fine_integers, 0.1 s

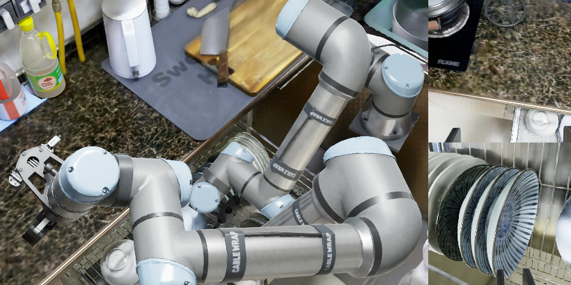R 346 26 -88, 32 -49 -81, 14 87 -47, 19. L 375 483 420, 49 1 -87, 1 -100 -1, 88. Camera -149 730 1337, 32 -49 -81, -83 -55 0
34636,2649,-8769,815,26909,-7181,1947,37491,48296,41998,-30253,-121,-8013,8758

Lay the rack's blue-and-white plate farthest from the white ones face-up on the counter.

34661,1601,-9642,2252,27174,-9454,1933,37492,48297,42002,-30252,-120,-8014,8760
